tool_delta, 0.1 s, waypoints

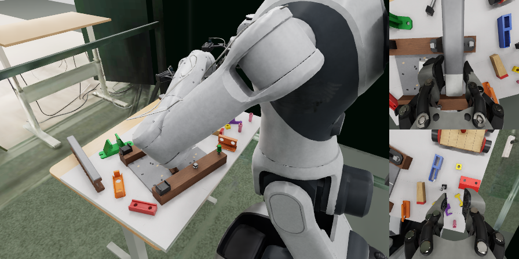R 103 484 1067, -47 87 16, 32 0 95, 28. L -69 521 833, -32 87 38, 77 0 64, 30. Camera 698, 0 60 80, 100 0 0

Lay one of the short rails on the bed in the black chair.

R500500500500500500501 L485496497499501502470
